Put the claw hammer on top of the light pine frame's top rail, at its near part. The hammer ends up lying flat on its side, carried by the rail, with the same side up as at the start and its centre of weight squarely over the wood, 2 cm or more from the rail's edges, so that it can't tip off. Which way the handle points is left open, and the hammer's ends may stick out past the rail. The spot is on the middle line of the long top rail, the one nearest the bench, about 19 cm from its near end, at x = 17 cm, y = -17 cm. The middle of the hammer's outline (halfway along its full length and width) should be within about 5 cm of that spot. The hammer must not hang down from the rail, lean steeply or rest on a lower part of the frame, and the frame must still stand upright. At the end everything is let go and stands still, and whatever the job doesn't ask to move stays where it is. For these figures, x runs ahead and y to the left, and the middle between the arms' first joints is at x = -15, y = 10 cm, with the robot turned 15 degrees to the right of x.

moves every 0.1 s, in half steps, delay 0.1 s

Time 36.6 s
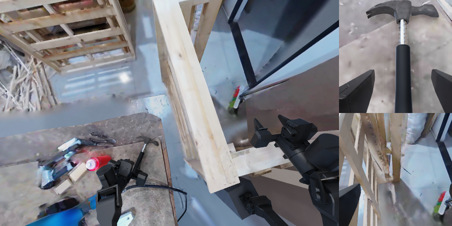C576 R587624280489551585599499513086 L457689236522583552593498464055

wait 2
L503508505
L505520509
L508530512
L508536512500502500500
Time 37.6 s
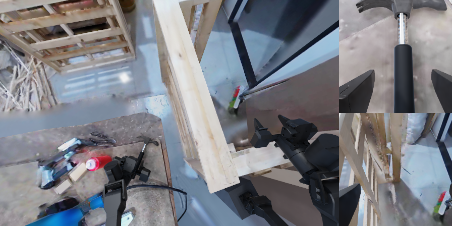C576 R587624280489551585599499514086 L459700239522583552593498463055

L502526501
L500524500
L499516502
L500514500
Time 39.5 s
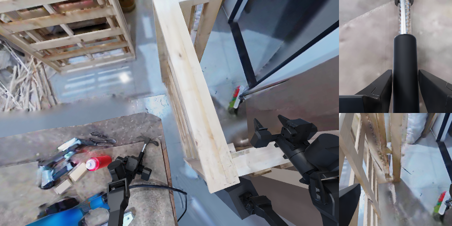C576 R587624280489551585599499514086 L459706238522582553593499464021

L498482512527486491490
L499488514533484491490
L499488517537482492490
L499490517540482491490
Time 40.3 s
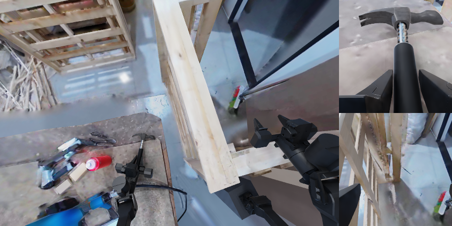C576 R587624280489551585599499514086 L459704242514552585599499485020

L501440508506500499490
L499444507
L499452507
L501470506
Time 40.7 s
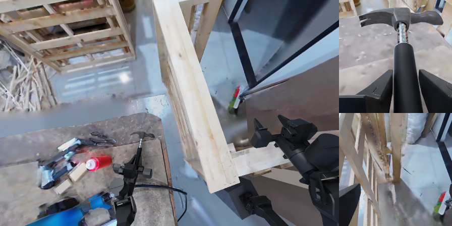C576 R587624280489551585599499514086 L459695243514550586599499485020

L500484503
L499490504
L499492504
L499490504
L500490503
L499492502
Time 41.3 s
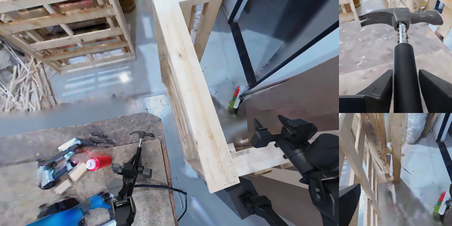C576 R587624280489551585599499514086 L459693244514549586599499485020

L499494502
hold
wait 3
L500480513
L497462526
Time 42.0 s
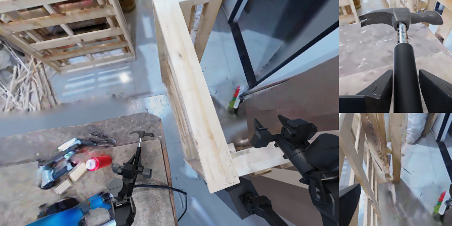C576 R587624280489551585599499514086 L459691244514549586599500485020

L500440536500498497490
L503426541498498496490
L510406542
L519392543497500497490
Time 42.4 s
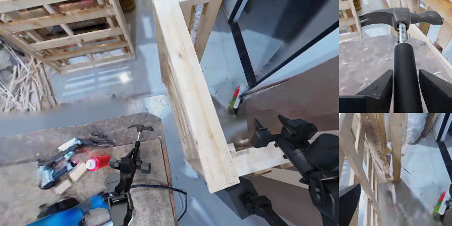C576 R587624280489551585599499514086 L459679252514549586599498486020

L529384534
L536382526497498497490
L547384518
L554386513
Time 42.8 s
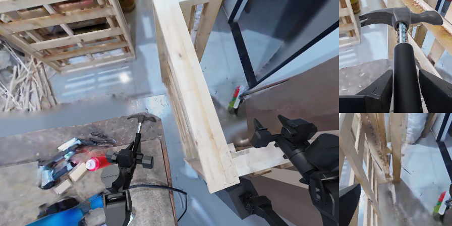C576 R587624280489551585599499514086 L465657259514551585599496486020

L566394504
L574396500
L587410498500498500490
L595416497503498500490
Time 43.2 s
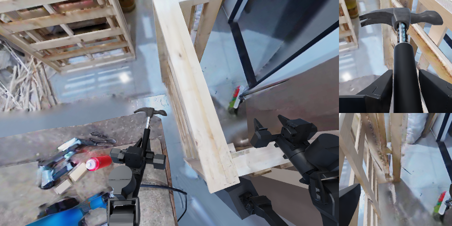C576 R587624280489551585599499514086 L479635261514551585599497486020

L605438497504498501490
L612450498
L621474499503500503490
L624490502503500503490
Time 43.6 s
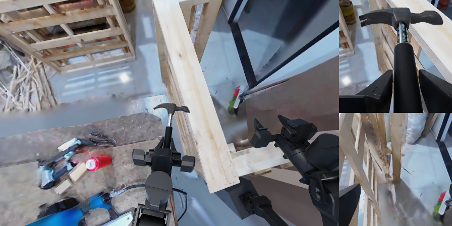C576 R587624280489551585599499514086 L501623260513549586599498486020

L614510504
L603522503502500501490
L580530503
L564534503500500503490
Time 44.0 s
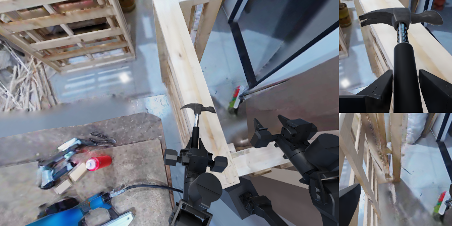C576 R587624280489551585599499514086 L524626261513548587599500485020

L543528501497502503490
L530524501
L512512502
L503504500
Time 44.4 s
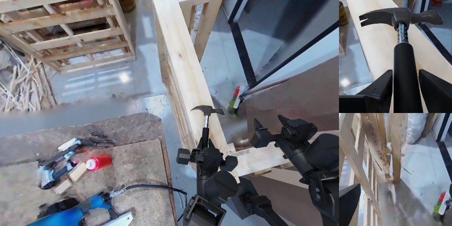C576 R587624280489551585599499514086 L532631261513549586599502484020

hold
hold
hold
hold
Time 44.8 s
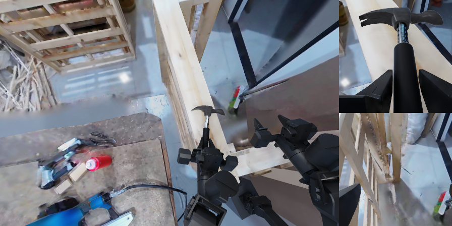C576 R587624280489551585599499514086 L532632261513549586599502484020

L499508502499498502490
L499518502497498500490
L500524500
L501528498496500499490
L500524500
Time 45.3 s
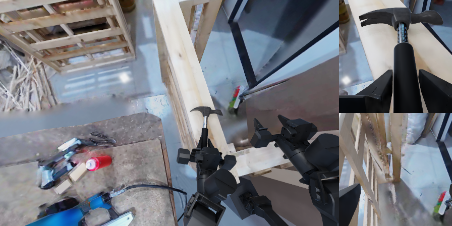C576 R587624280489551585599499514086 L532635261511550586599502486020

L500520500
L500516500
L502514501
L500512500
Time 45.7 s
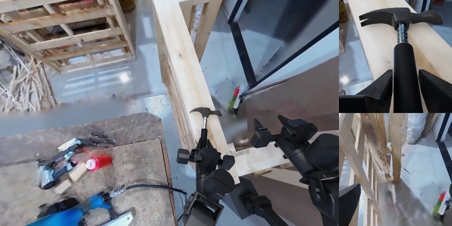C576 R587624280489551585599499514086 L532637261512550586599501486020

L500508500
L499510502
L500508500
L500506500
L501508498
L500506500
L500506500
L499506502
L502506501
hold
L501502498499500502531
L500500500499500502531
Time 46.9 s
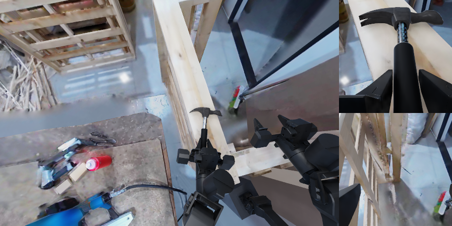C576 R587624280489551585599499514086 L532638261512550586599501486021

L500498500500500500527
L500494500501500498505
L499478492
L495466483
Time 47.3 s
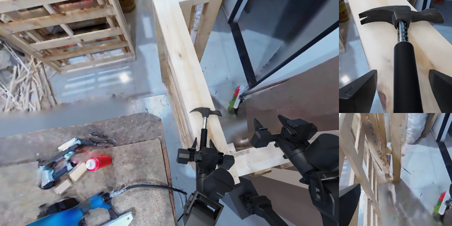C576 R587624280489551585599499514086 L532638261512550586599501486050

L489448463
L480442448
L473448438
L468456434
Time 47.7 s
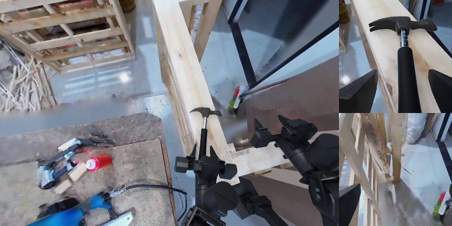C576 R587624280489551585599499514086 L529628253512550586599501486049

L473470445
L478480457
L488490477
L496496492
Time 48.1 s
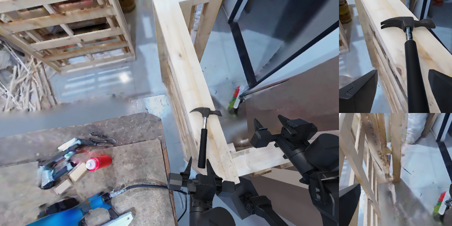C576 R587624280489551585599499514086 L524623243512550586599501486049

hold
L498496499
hold
hold
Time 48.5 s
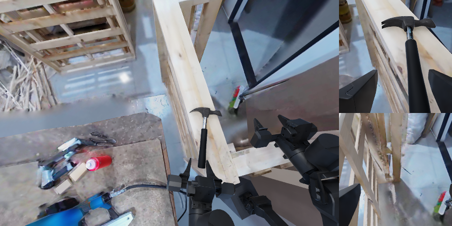C576 R587624280489551585599499514086 L524623243512550586599501486049

hold
hold
hold
hold
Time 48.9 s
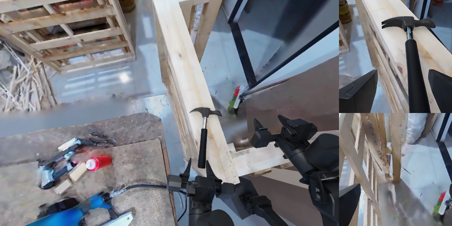C576 R587624280489551585599499514086 L524622243512550586599501486049

hold
hold
hold
hold
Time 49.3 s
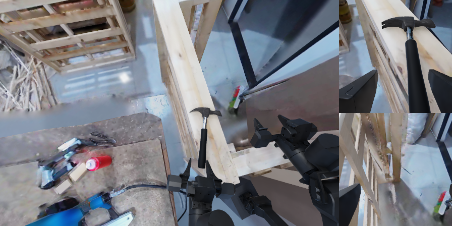C576 R587624280489551585599499514086 L524622243512550586599501486049

done
